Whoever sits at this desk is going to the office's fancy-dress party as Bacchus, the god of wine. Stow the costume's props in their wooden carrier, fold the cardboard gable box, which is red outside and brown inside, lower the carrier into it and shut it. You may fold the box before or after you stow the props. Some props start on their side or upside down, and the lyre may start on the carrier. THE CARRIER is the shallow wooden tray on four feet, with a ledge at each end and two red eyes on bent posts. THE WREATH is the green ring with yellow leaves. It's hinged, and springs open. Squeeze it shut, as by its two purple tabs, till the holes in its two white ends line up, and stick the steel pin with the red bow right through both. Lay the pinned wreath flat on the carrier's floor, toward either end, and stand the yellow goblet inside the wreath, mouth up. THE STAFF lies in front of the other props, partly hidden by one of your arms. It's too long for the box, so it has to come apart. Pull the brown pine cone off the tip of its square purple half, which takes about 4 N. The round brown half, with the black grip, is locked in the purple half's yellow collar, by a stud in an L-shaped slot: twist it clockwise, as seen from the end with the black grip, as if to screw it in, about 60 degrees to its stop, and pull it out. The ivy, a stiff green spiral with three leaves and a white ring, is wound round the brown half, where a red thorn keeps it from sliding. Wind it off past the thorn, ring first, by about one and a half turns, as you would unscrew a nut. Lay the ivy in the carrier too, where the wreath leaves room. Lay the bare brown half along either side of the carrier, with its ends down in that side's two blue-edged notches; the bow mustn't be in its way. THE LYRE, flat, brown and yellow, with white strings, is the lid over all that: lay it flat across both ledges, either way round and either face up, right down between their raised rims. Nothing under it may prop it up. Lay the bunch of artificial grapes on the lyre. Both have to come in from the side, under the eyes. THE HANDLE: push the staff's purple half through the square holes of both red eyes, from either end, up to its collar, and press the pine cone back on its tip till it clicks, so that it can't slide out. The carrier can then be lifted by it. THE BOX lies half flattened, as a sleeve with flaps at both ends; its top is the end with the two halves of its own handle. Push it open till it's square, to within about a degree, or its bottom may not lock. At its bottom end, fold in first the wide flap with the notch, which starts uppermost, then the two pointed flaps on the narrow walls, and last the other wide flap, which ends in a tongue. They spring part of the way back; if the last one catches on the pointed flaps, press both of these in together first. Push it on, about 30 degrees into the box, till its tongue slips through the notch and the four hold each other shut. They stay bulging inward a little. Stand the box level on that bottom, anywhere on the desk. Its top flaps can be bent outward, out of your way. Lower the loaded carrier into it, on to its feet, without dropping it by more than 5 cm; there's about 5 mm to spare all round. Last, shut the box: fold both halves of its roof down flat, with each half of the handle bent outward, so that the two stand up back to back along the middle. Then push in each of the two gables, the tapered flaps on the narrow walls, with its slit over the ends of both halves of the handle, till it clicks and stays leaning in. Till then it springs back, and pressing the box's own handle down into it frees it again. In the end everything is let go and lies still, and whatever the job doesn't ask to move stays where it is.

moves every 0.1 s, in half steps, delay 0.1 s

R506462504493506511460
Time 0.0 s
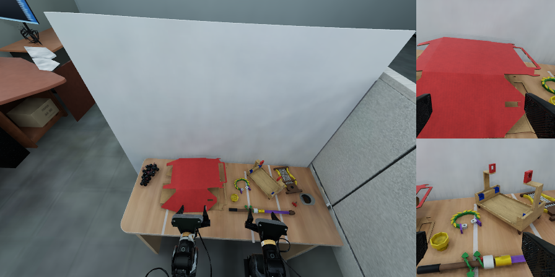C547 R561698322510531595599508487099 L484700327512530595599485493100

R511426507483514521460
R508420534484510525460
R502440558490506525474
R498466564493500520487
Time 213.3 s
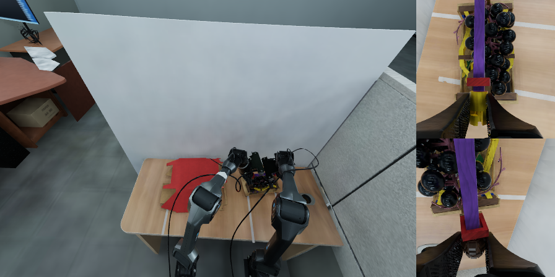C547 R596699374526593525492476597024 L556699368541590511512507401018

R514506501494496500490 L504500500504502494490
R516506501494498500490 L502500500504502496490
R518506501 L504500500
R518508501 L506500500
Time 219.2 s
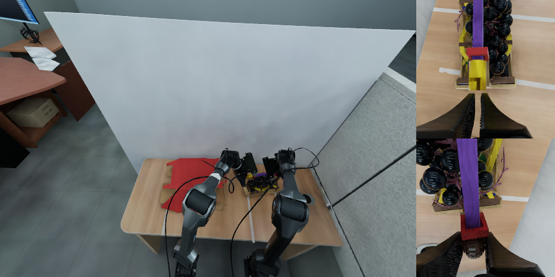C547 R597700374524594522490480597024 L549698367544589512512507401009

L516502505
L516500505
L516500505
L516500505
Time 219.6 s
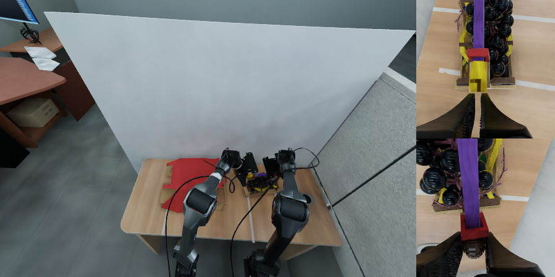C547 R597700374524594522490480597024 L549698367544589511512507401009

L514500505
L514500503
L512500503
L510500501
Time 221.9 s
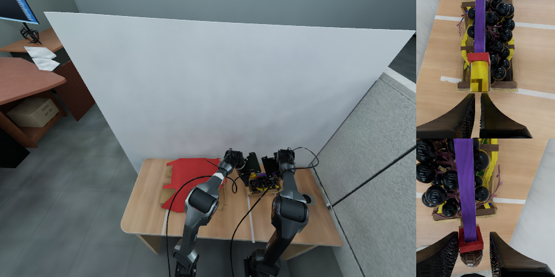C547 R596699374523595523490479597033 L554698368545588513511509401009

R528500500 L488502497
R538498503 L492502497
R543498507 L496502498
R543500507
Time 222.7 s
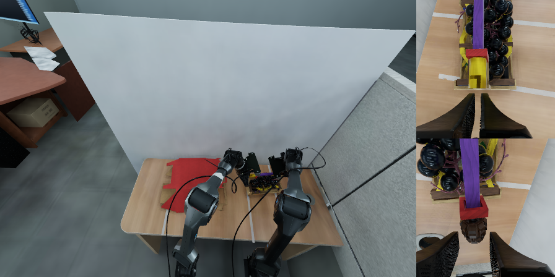C547 R605699374524594522491479597033 L553699368545589512512507401009

R522502507
R520502507 L500500502
R520502505
R516502505 L502502502
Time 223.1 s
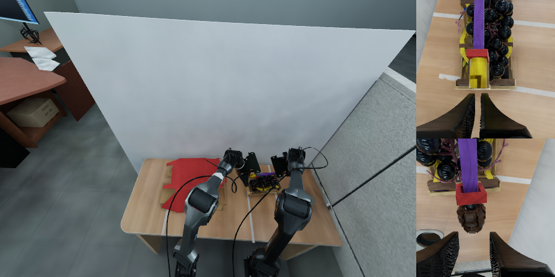C547 R608698375524594523491479597033 L553698368544589512512508401009

R510502503
R506504504
R504504504
R504504504
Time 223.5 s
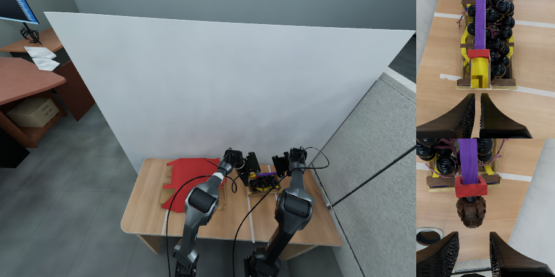C547 R609699375524595522490479597033 L553698368544589512512508401009

R504502504
R504502502
hold
hold
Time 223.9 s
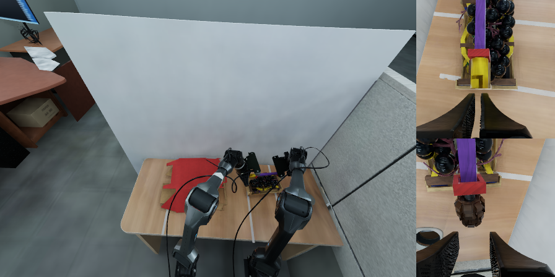C547 R610699375524595522491479597033 L553699368544589512512508401009

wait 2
R488500499 L502500500
R478502497 L504500498
R480502497 L504500498
R476502498 L506500498
R476496498 L506500500
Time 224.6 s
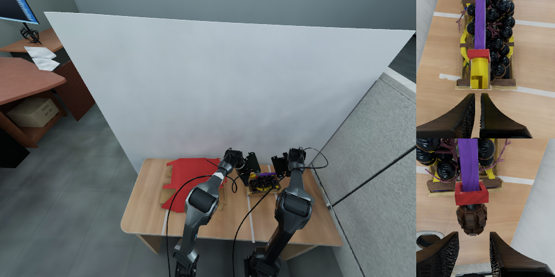C547 R608700375523595521491481598033 L553699368544589512512507401009

R476496498 L506498500
R484494499 L506500500
R486494501 L504500498
R484492501504498496500
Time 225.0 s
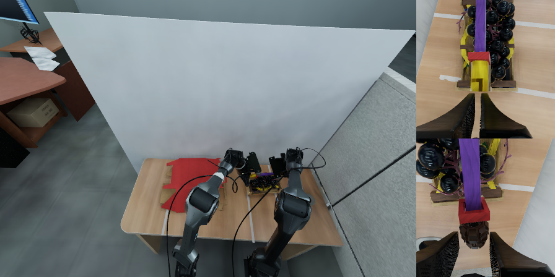C547 R605701374522595520491481598033 L553699368544589512512508401009

R482494501504498496500
R482492501504498496500
R490492501
R494492500
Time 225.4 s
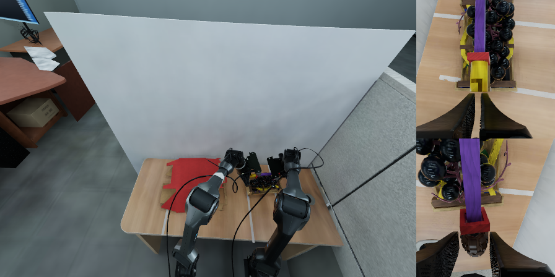C547 R602701374522595520491481598033 L553699368544589512512508401009

R498492502
R498492502
R498492502
R498492502
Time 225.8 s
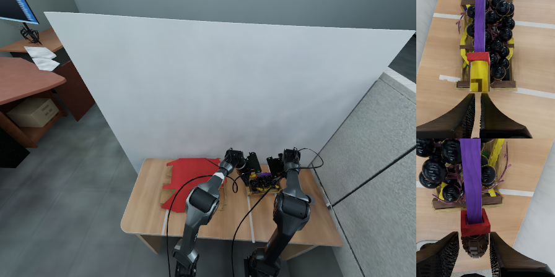C547 R602701374522595521491481598033 L553699368544589512512508401009

R498494502
R498496502
hold
hold
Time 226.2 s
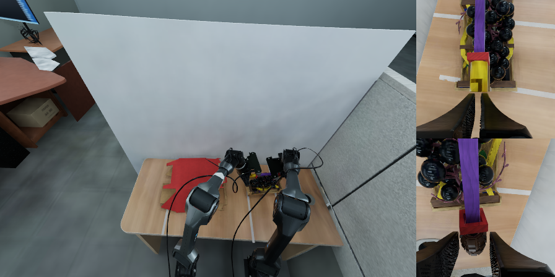C547 R602700374523595522490480597033 L554699368544589512512508401009

hold
hold
R504500500
R506500500
R506500500
R504500500
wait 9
R500500502500502500467
R500500502500502500467
R500500502500500500477
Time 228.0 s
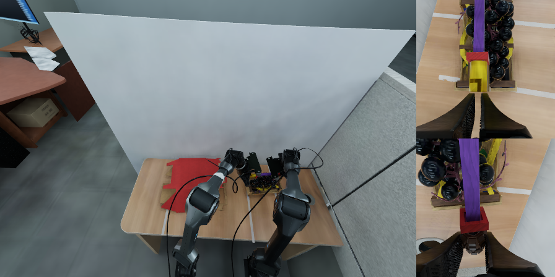C547 R602700374524595522490480597023 L554699368544589512512508401009

R500500502500500500477
R500500502500500500477
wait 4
R496502498 L502498502
R492502499 L504498502
R488502499 L504498502
R488502497 L506498502
R484502495 L508500503
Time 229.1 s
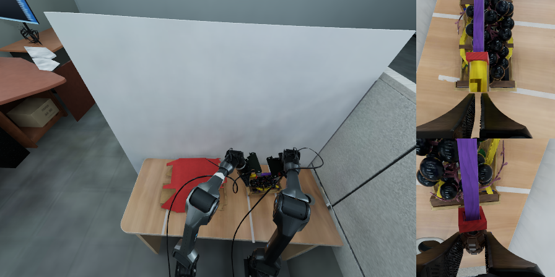C547 R602700374524595522491479597023 L554699368544589512512507401009

R480502495 L510498503
R476502496 L512498503
R476500496 L514498503
R478500495 L514498503
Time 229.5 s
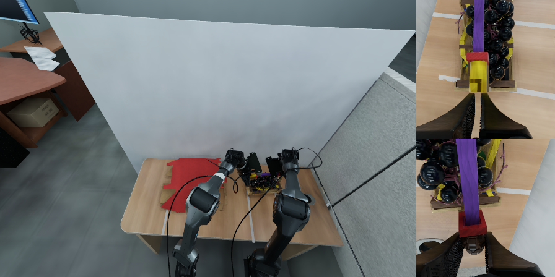C547 R601700374525594522491480598023 L554699368543589512512508401009

R482500495 L512500503
R482500495 L512498503
R482500495 L512498503
R482500495 L512498501
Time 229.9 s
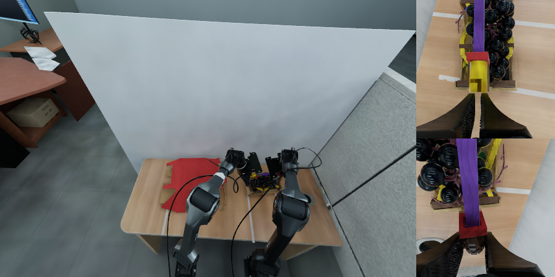C547 R601700374526594522491480597023 L554699368543589512512508401009

R480500493 L510498499
R480502495 L508498499
R482502497 L508498499
R482502499 L508498499
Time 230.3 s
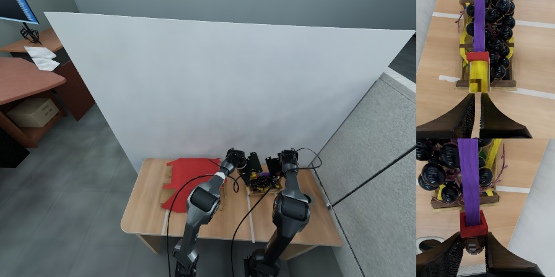C547 R602700374526594523490479597023 L554699368543590512512508401009

R484502499 L508498499
R484502499 L508498499
R484502499 L508498499
R484500499 L508498499
R484502499 L508498499
R484502499 L508498499
R484502499 L508498499
R484502499 L508498499
R484500499 L508498499
R490502501 L504498500
R496502500 L500498498
R502500502 L496498498
R502500502 L494498498
L496498498
L496498498
L496498498
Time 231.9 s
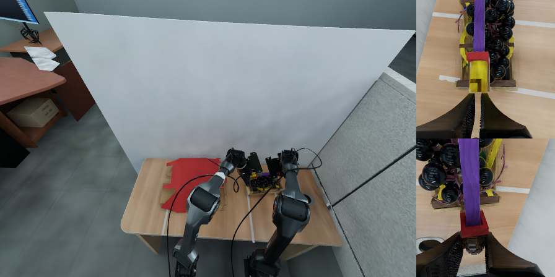C547 R601700374526594523490479597023 L554699368543590512511508401009

L496500498
L496500498
L496498498
L496498500
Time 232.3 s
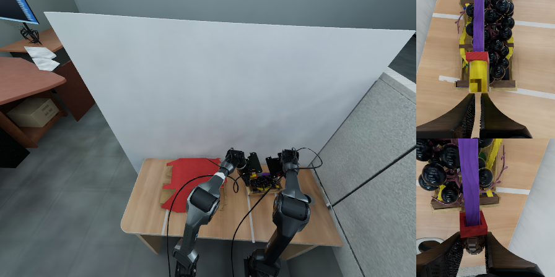C547 R601700374525594523490479597023 L554699368544589512512508401009

L496500500
L496500500
L496498500
hold
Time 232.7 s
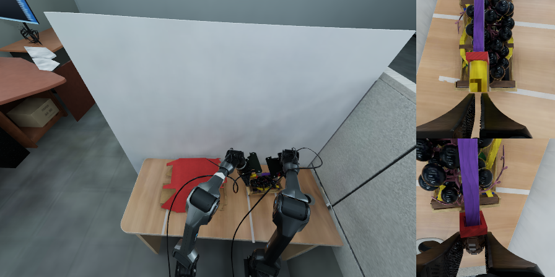C547 R601700374524594523490479597023 L554699368544589512512508401009

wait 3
R502500500500500500514 L486494497
R502500500500500500511 L474488496
R518498501500500500509 L468486496
R538496503 L464490496
R550496503 L460496497
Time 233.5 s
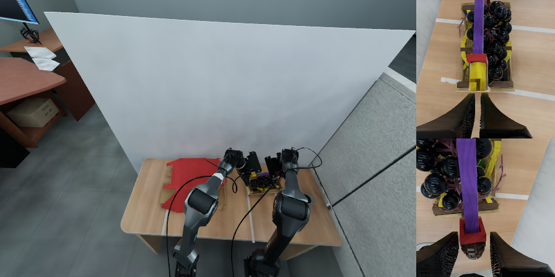C547 R600699375522595523490479597034 L553695368546588514512509401009

R544502499 L468502494496500506500
R540504497 L476506494496500506500
R538504497 L482508495496500506500
R538504499 L482510495496500506500
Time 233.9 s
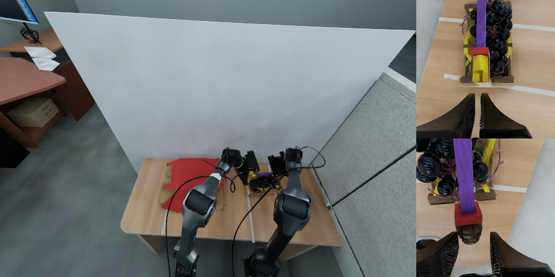C547 R604698375522595523490478597034 L551694367546588514512509401009

R540504497 L482510497496502506500
R538504497 L482510497496502506500
R540504497 L484508497
R534504498 L490508499
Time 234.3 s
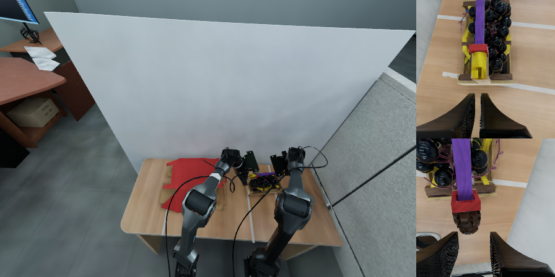C547 R607698376522595523490478597034 L550695367545588512512508401009

R528506496 L494506500
R524506494 L496502500
R522506495
R522506495
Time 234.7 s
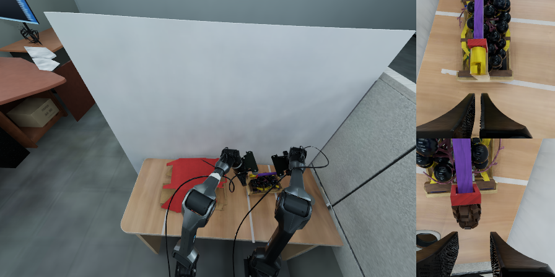C547 R608698376522595523490479597034 L549695367544589512512508401009

R522506495
R518504495
R512502497
R508500499
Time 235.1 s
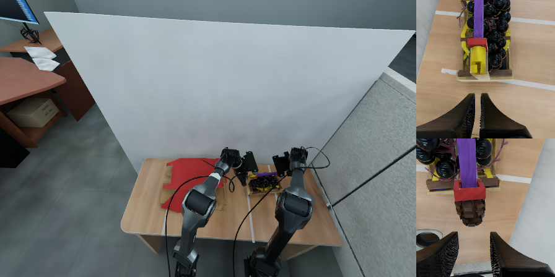C547 R609699375522595522491480597034 L549695367544589512512508401009

R506500502
R504500502
hold
hold
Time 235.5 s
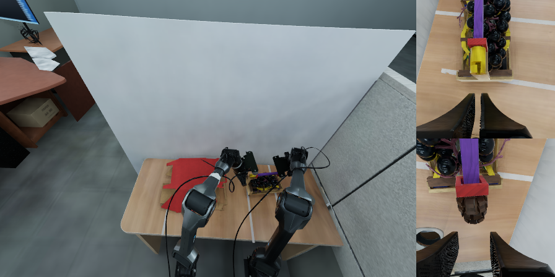C547 R610699375523595522490480597034 L549695367544589512512508401009

hold
hold
hold
R474492494507512510526 L482484499498484494491
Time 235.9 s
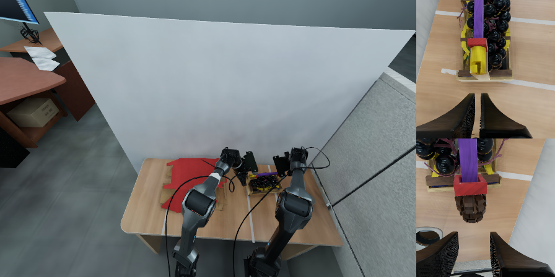C547 R610699375523595522490480597034 L549695367544589512512508401009

R449484487513524517526 L466470496495470490491
R425478483520534525514 L445464494497456488500
R411472484524536530500 L437464494499450486500
R401472489524536530500 L431478489503450486500
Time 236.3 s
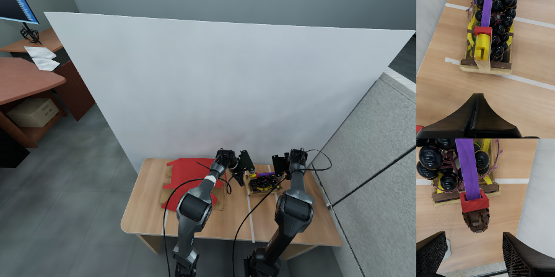C547 R603697372518595526507473596059 L541691365545588518529505404000

R399474489522536531500 L427490485503450488500
R425482493516526523500 L447494492503464492500
R425484493516526523500 L449504489503464492500
R419484491518528525500 L445512484505462490500
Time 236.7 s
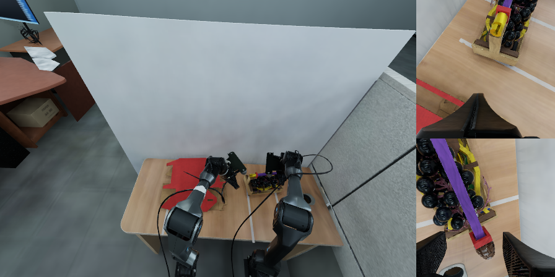C547 R591694371511594532526466591059 L530691361543586528549504413000

R429486491515524521500 L453512485505468490500
R421484491516526523500 L453520481505466490500
R415486490516528525500 L452526477505462488500
R427488489514524523500 L461522481505466488500
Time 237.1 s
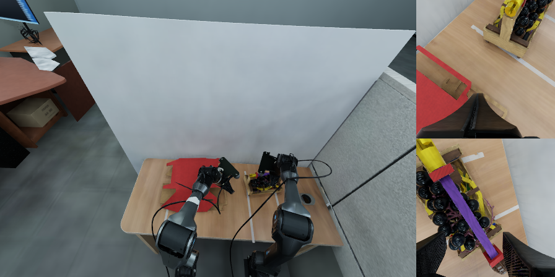C547 R579692369506592538542463583059 L521695356541584537564503423000

R425490489516524525500 L462528478505466486500
R421492487516526525500 L460534475505464484500
R431494489516524523500 L466532478503468486500
R429496489516526525500 L466538478503466486500
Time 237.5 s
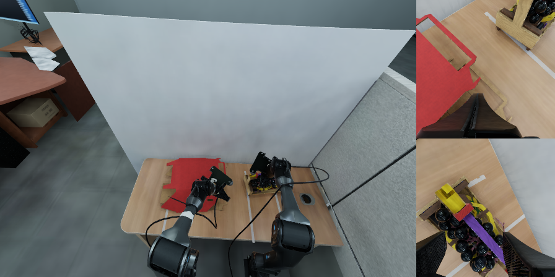C547 R568692367502590544556463574059 L514702349538581544576499435000

R429496487516526527500 L464540476503462484500
R437496488514524523500 L467536480503466486500
R437498488514524525500 L466540478503464486500
R437502488516526527500 L462544476503462486500
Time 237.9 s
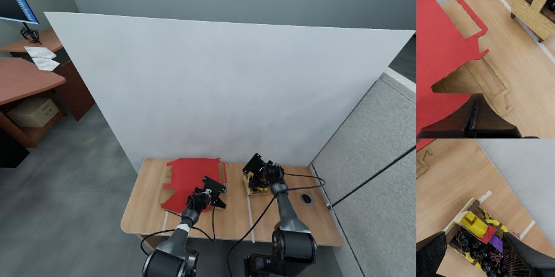C547 R559692366498587550570466563059 L509709344535580550586495449000

R447502490514524523500 L467540480503464486500
R449504489514524525500 L464542476503464486500
R449504489516524527500 L460546477503460488500
R457504491516522523500 L465540480503464490500
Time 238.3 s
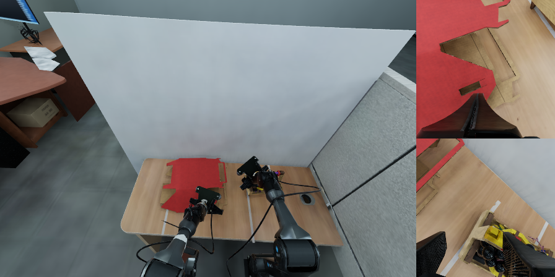C547 R551694364494583556582472551059 L503718338529578555593489466000

R457506493516522525500 L460542479503462490500
R460506495516524527500 L458544477503462490500
R466506494514520525500 L467536480503468492500
R464506496516522529500 L482518493504480494500
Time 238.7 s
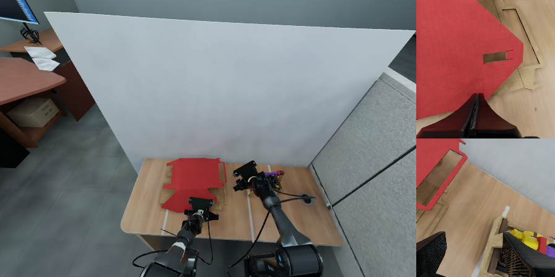C547 R545696363491578563590480538059 L496726332521578559598485485000

R462510497518524533500 L494502504506490496500
R462512497521526539500 L499496508504494498500
R464514498521526541500 L498496506
R466512500519524543500 L500498504
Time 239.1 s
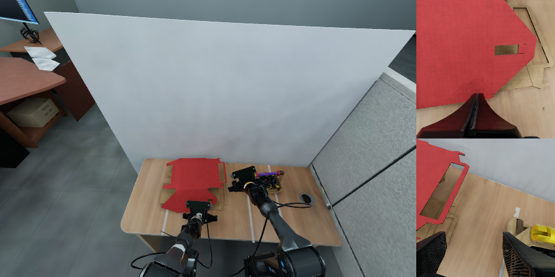C547 R540699362488570570597493523059 L495727332520576561598484488000

R466510502519522545500 L500498504
R470510504517518547500 L500498504
R472514504517516549500 L500498504
R474518504513514549500
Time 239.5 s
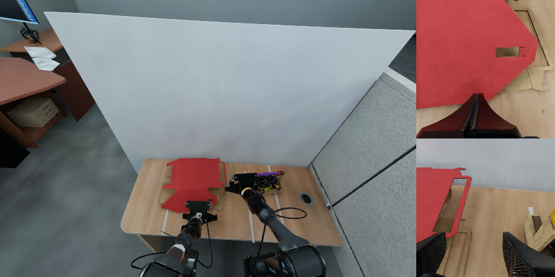C547 R536702363482559579598515511059 L495726333520576562598483490000

R474520502509512551500
R480518501507512552500
R484516499505510548500
R488512499504506536500
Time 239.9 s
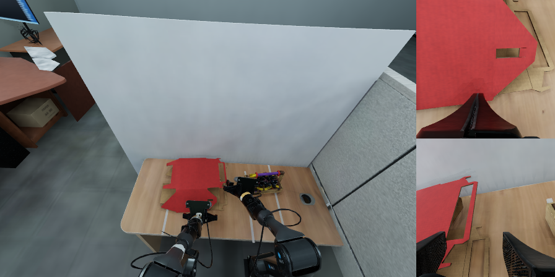C547 R533705363473548583591541506059 L495726333520576562598483489000

R490510499502504536500
R490512497501504540500
R490512497499504548500
R488510495500504552500
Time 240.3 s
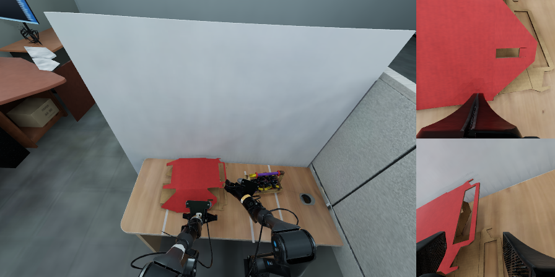C547 R532707364466541585580559503059 L495726333520576562598483489000

R490506495500504552500
R490504495498502552500
R494502496498502552500
R494500496496500552500
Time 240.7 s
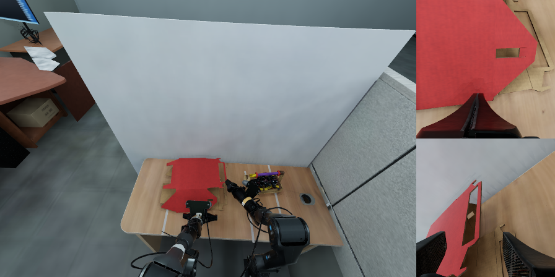C547 R531708364458531586561579501059 L495726333520576562598483489000

R496498494498500536500
R496498494499500520500
R498500494499500508500
R498504494
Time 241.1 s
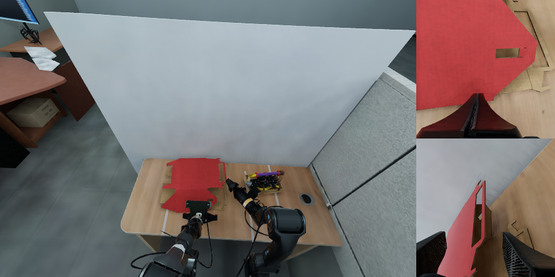C547 R530707364454524586548588501059 L495726333520576562598483489000

R500504494
R500504494
R500502496
hold
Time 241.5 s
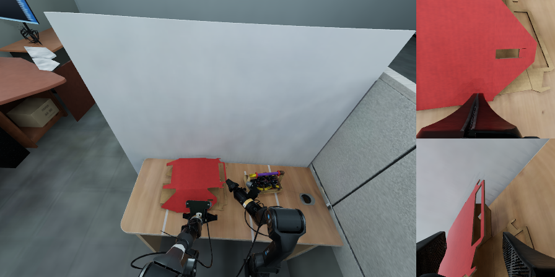C547 R530708363454525585547588500059 L495726333520576562598483489000

hold
hold
R491504513 L498504502
R482506527502500498500 L498508504
R476508538 L498510504
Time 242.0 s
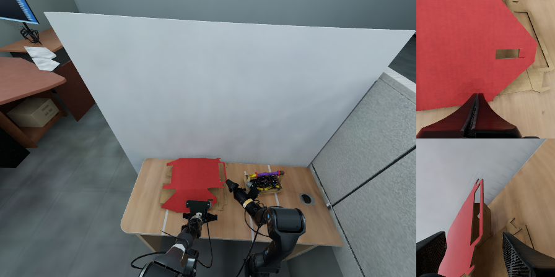C547 R529709364454526585547588498059 L495726333520576563598483490000

R479502542 L498510504
R482500537 L496510502500500500500
R490500525 L496508498
R491502521 L496510496
